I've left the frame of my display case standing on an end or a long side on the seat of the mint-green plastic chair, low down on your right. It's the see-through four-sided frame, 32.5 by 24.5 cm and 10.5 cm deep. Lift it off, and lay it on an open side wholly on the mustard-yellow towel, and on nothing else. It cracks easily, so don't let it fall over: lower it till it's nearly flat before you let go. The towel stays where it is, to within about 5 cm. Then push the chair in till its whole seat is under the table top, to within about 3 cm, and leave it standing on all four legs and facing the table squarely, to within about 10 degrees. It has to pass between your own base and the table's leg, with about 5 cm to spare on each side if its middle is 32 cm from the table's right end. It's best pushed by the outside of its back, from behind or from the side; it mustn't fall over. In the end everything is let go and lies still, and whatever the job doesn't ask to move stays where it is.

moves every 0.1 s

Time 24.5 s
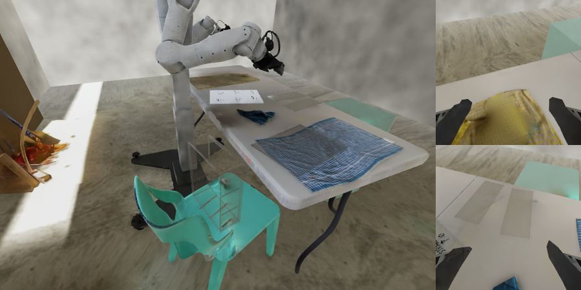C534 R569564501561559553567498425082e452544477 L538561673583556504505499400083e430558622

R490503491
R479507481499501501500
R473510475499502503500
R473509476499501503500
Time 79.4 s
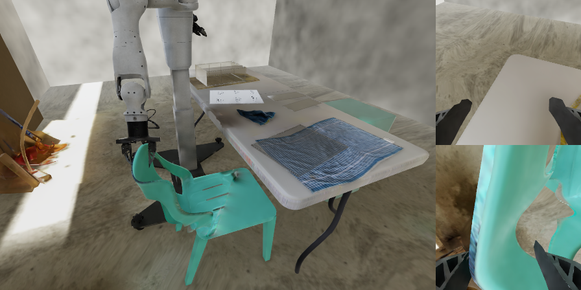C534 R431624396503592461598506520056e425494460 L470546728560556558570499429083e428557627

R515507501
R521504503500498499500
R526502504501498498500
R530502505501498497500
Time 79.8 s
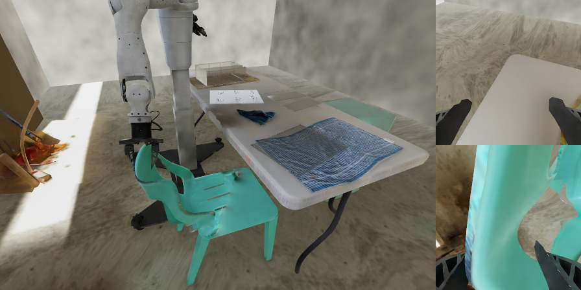C534 R433625395500592460598509520057e426495459 L470546728560556558570499429083e428557627

R531502505501498497500
R531502505501498497500
R533501506501498496500
R534501506501498496500
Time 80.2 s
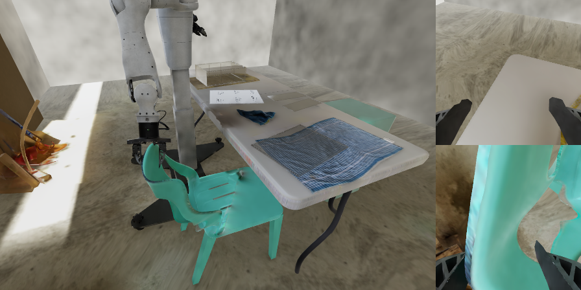C534 R441625397501592460597508522057e428494458 L470546728560556558570499429083e428557627

R535501507501498497500
R535501507501498497500
R535501508501498497500
R534501508500498497500
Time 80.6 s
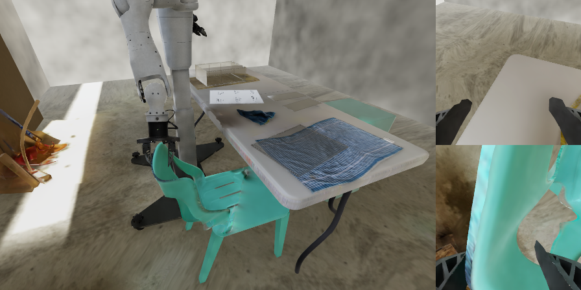C534 R448626398501592460597508523057e430494457 L470546728560556558570499429083e428557627

R534501509500498497500
R534501510501499497500
R535501510501499496500
R536501510501498496500
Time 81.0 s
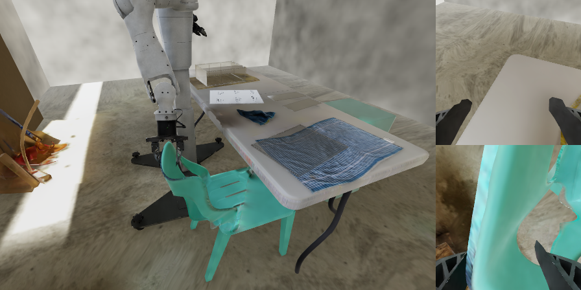C534 R456626401502591460597509524057e432494456 L470546728560556558570499429083e428557627

R536501511501498497500
R535500512501499497500
R500500500500500500500
R500500500
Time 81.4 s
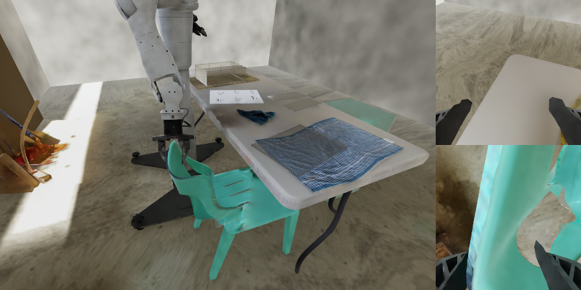C534 R460626403502592460597509524056e434494455 L470546728560556558570499429083e428557627

R498500499
hold
hold
hold
R505499502
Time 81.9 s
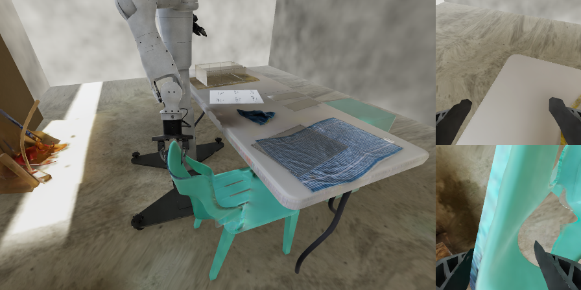C534 R460626403501592460597509524056e434494455 L470546728560556558570499429083e428557627

R510499505
R515499506
R518499507
R523499508
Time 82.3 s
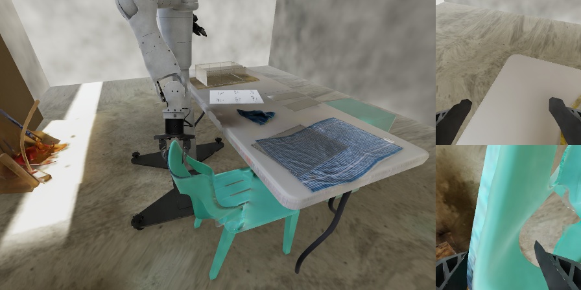C534 R461625404498591459597512523057e435494455 L470546728560556558570499429083e428557627

R526499509
R528499510501499497500
R527499510
R527500510501499497500
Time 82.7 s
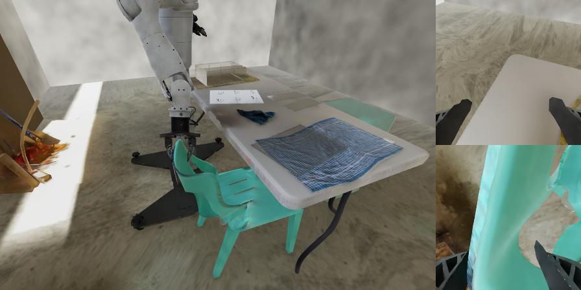C534 R466625407498591459597512522057e436494454 L470546728560556558570499429083e428557627

R527500510501499497500
R528499510501499497500
R528499509501498497500
R528499509500498497500
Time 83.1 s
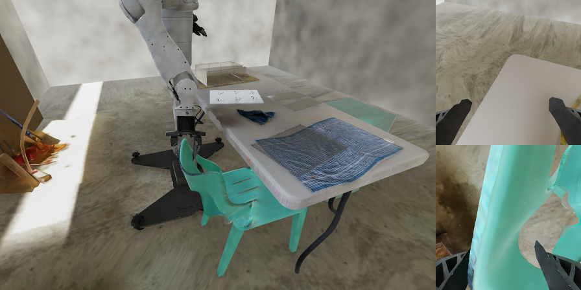C534 R471625409498591459597512522057e438495453 L470546728560556558570499429083e428557627

R527499510500499497500
R528499511501499497500
R528499510501499497500
R527499509501499497500
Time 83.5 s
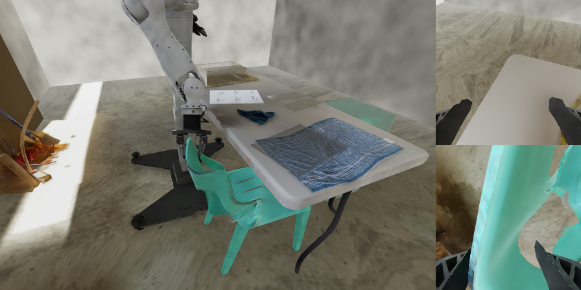C534 R475625411498591459597513522057e440496453 L470546728560556558570499429083e428557627

R527499510501498497500
R527499511501498497500
R528499511501499496500
R527498510501499497500e512500496
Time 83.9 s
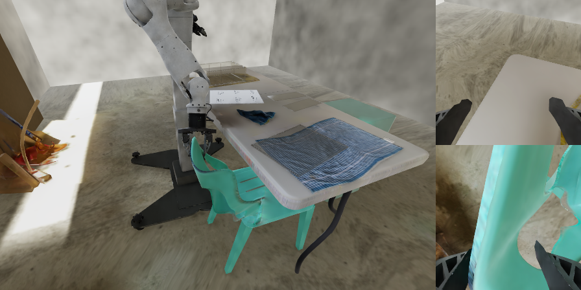C534 R481625414498591459597512522057e442497452 L470546728560556558570499429083e428557627

R527498510501499497500e513500496
R526499511501498497500
R523499511
R523499510
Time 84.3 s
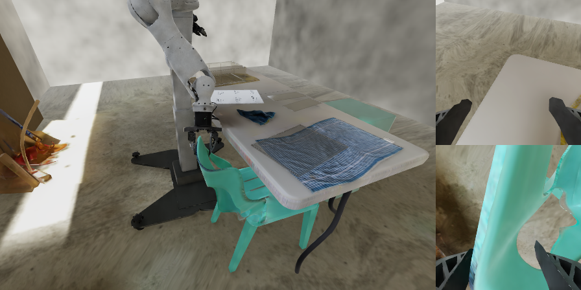C534 R486624417498591459597512522057e445497451 L470546728560556558570499429083e428557627

R525499510
R526499511501498498500
R525499511
R524499510501499497500
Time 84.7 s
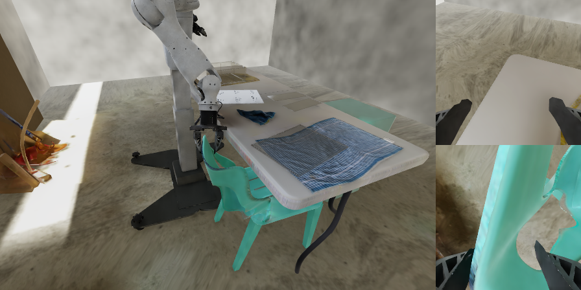C534 R492624419498591459597512522057e449498450 L470546728560556558570499429083e428557627

R521499509501499497500
R519499508
R516499507
R516498507
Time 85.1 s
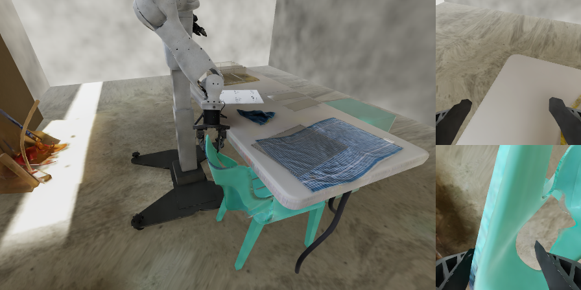C534 R494624421498591459597512522057e450499450 L470546728560556558570499429083e428557627

R516498507
R517499507
R517499506
R517499506
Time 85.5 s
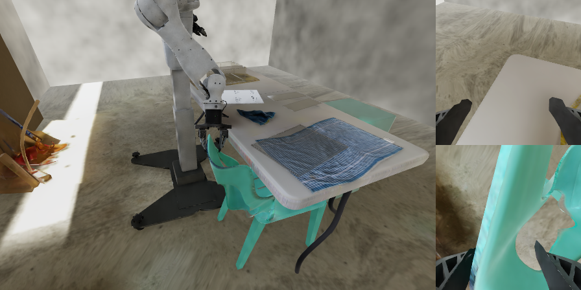C534 R496624422498591459597512523057e451499450 L470546728560556558570499429083e428557627

R515498505
R513498504501499497500
R512499504
R512499503e505498499
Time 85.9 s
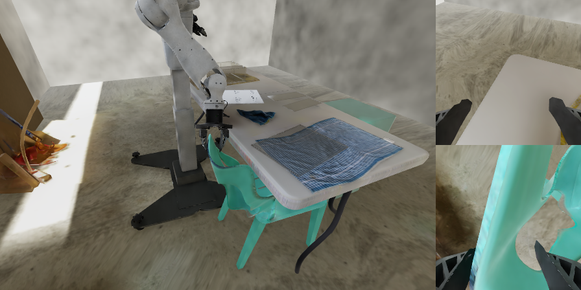C534 R497624422498591459597512522057e452499450 L470546728560556558570499429083e428557627

R512499503e505498499
R511499503
R511498503
R511498503
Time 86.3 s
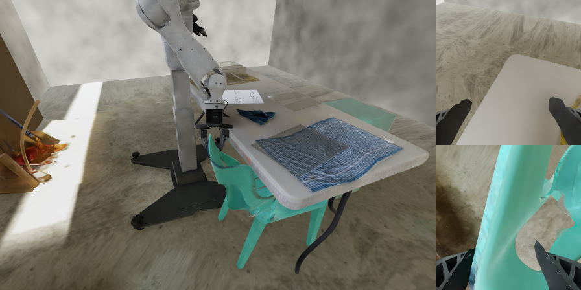C534 R497624422498591459597512522057e452498450 L470546728560556558570499429083e428557627

R511499503
R511499503
R502492501
R494486498
R494472505
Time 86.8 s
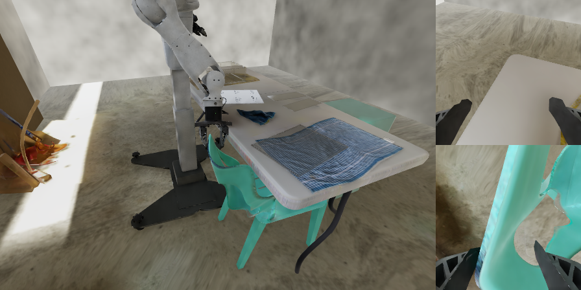C534 R497621422501592460597509524056e450496450 L470546728560556558570499429083e428557627

R495462514
R501458520
R502458519e486471504
R502465516e491475504
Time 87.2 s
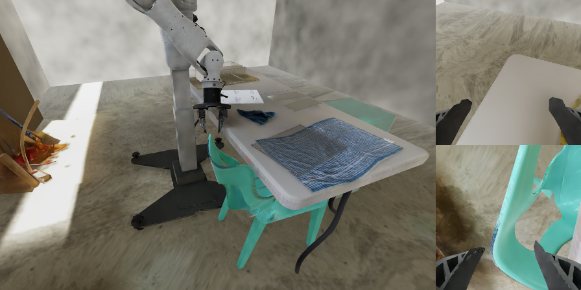C534 R496606429501592460597509523056e442486451 L470546728560556558570499429083e428557627

R501471513
R499485506
R501495502
hold
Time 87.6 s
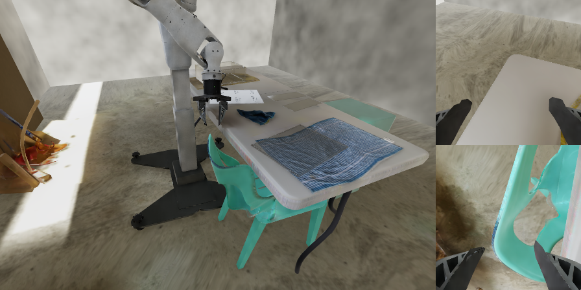C534 R496599432501592460597509524056e439482453 L470546728560556558570499429083e428557627

hold
hold
hold
hold
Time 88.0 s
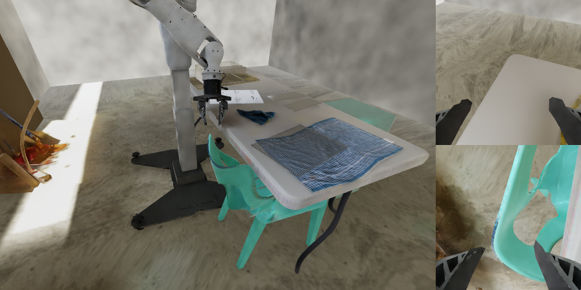C534 R496599432501592460597509524056e439482453 L470546728560556558570499429083e428557627

hold
hold
hold
hold
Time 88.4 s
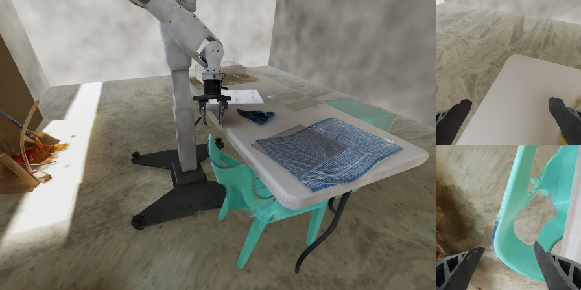C534 R496599432501592460597509524056e439482453 L470546728560556558570499429083e428557627

hold
hold
hold
hold
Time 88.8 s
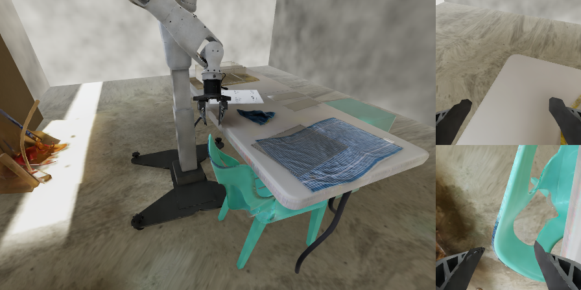C534 R496599432501592460597509524056e439482453 L470546728560556558570499429083e428557627

done
